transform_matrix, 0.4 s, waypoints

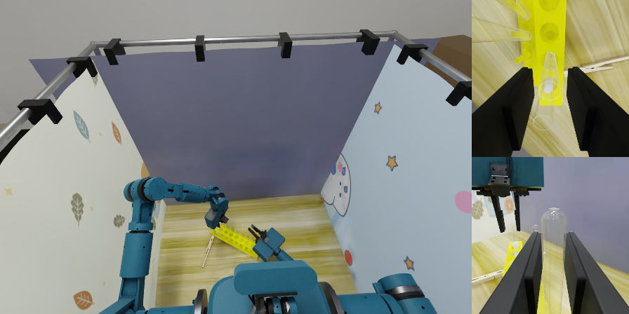R 424 -19 186, 75 66 0, 66 -75 1, 15. L 478 145 159, -2 -4 -100, -85 53 -1, 24. Camera -77 71 1258, 68 -3 -73, -5 -100 -2
right matrix: -0.010 0.663 0.749 0.424 0.008 -0.749 0.663 -0.019 1.000 0.013 0.002 0.186; gripper: 0.015
left matrix: -0.533 -0.846 -0.018 0.478 -0.845 0.534 -0.038 0.145 0.042 -0.005 -0.999 0.159; gripper: 0.024

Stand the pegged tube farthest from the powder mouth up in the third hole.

right matrix: -0.007 0.662 0.750 0.424 0.007 -0.750 0.662 -0.019 1.000 0.010 0.001 0.210; gripper: 0.010
left matrix: -0.533 -0.846 -0.013 0.478 -0.845 0.533 -0.030 0.145 0.033 -0.005 -0.999 0.184; gripper: 0.026
